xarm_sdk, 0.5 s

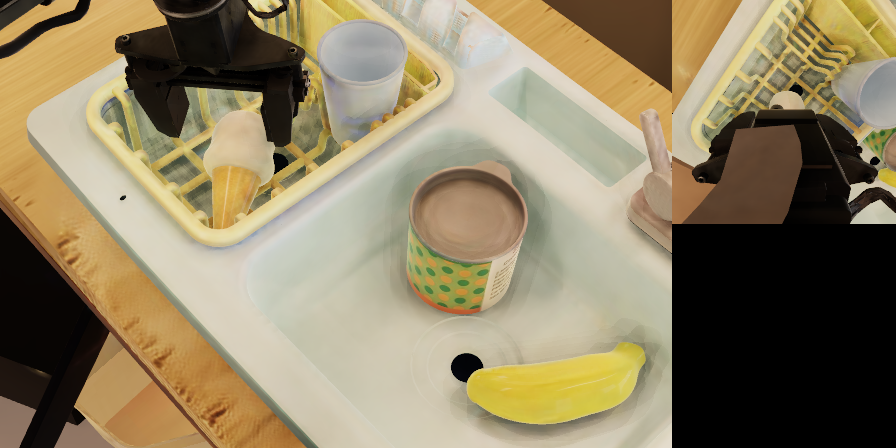R 267 149 68, 10 -3 -99, 67 -73 9, 52. Camera 73 -207 528, 35 46 -82, 79 -61 0
arm.set_servo_cartesian([267.0, 149.4, 68.4, 174.9, -2.8, 42.7])
arm.set_gripper_position(850)

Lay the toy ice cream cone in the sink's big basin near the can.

arm.set_servo_cartesian([271.6, 142.3, 32.3, 175.1, -1.8, 42.2])
arm.set_gripper_position(449)
